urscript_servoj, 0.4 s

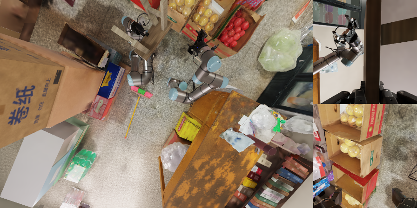R joints 111 -105 45 -69 -67 -82, 207 41 788, 40 58 -71, -79 -18 -59, 87. L joints 133 -133 127 -129 -235 -236, 26 294 737, -4 -81 59, -4 59 81, 24. Camera -206 97 1644, -13 -18 -97, 64 -77 6
servoj([1.9443, -1.8390, 0.7902, -1.2127, -1.1705, -1.4358]) # right
rq_move(1) # right
servoj([2.3135, -2.3174, 2.2240, -2.2563, -4.1038, -4.1187]) # left
rq_move(186) # left

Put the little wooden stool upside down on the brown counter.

servoj([2.3287, -1.7699, 0.7592, -1.3550, -1.1005, -1.8433]) # right
rq_move(254) # left
